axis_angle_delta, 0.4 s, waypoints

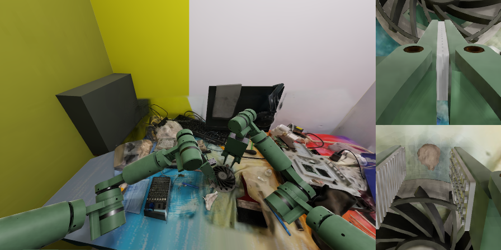R 577 -234 33, 10 3 -99, -52 -85 -8, 33. L 475 -124 55, 17 -39 -91, -92 -39 0, 0. Base. Camera 110 -1 620, 83 0 -56, 0 -100 0

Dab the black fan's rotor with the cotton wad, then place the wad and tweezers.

right position: 0.1 -0.3 -0.4; rotation: -0.85 -0.48 -0.21 0.3; gripper: 3.5
left position: -0.1 0.0 -0.5
base: 0.0 0.0 0.0
